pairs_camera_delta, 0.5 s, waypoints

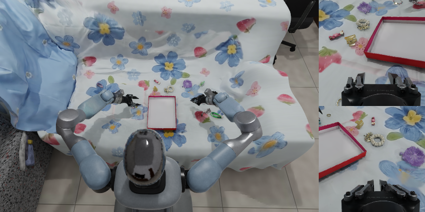R 247 -47 1507, -51 -2 86, 62 -71 35, 14. L -158 -34 1521, 66 9 75, 32 87 -38, 54. Camera 1365, 0 -49 -87

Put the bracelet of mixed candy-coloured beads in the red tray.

R: position x=+107 y=+30 z=+3 rotation rx=-4.1 ry=+2.5 rz=+1.9 grip=+17 | L: position x=-72 y=+15 z=-14 rotation rx=-9.7 ry=-2.7 rz=+3.8 grip=+36
